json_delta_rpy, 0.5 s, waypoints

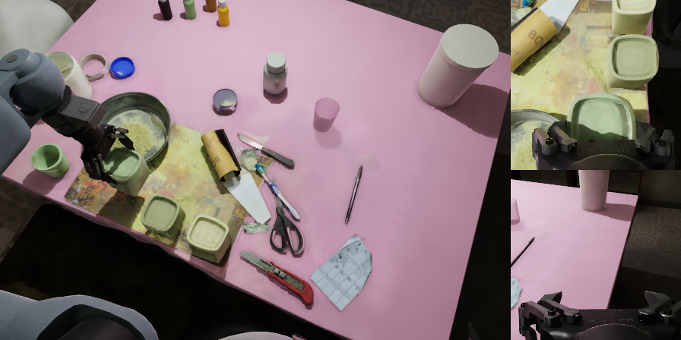R 305 -327 176, 79 22 -58, 28 -96 2, 103. L 304 497 140, 1 -27 -96, -100 -5 1, 82. Camera 91 72 971, 36 17 -92, 41 -91 0

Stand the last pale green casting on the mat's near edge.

{"left": {"position": {"x": -58.8, "y": 9.5, "z": -59.7}, "rotation": {"roll": -0.4, "pitch": -0.5, "yaw": 1.0}, "grip": 0.40}}
